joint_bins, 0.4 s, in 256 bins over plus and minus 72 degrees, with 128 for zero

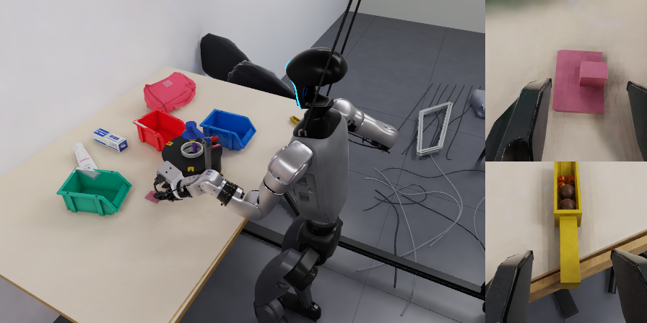R joints 43 -30 -39 -24 52 21 8, 140 -372 38, 81 -30 -50, -34 -94 0, 42. L joints -35 6 18 -5 4 59 -8, 388 209 36, 86 6 -51, 8 -100 1, 41. Camera -285 827 881, 40 -66 -64, -85 -52 0

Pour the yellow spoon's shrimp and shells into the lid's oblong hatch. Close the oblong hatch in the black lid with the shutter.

128 128 128 128 128 128 128 132 128 128 128 128 128 128 128 130
